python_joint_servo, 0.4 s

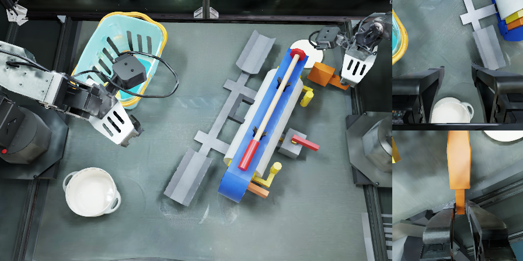R joints -58 -19 52 -2 57 -30, 178 -370 69, -2 -1 -100, 88 -47 -1, 12. L joints -13 -20 31 16 61 -63, -21 157 206, 13 -37 -92, -73 -66 17, 35. Camera -280 9 855, 36 2 -93, 2 -100 -1
right.servo_j([-1.016, -0.335, 0.913, -0.026, 0.986, -0.527])
right.gripper.move(0.012)
left.servo_j([-0.220, -0.351, 0.548, 0.278, 1.065, -1.105])
left.gripper.move(0.035)

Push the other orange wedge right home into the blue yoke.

right.servo_j([-0.928, -0.440, 0.865, -0.016, 1.118, -0.457])
right.gripper.move(0.000)
